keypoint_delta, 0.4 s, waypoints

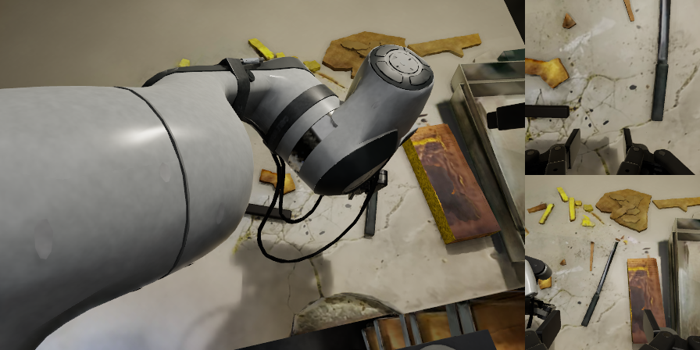R 343 376 266, -11 88 47, 99 3 16, 89. L 147 619 261, 1 100 2, 99 -1 -16, 50. Camera 772, 0 90 43, 100 0 0

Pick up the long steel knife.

L617607544490501490500499496
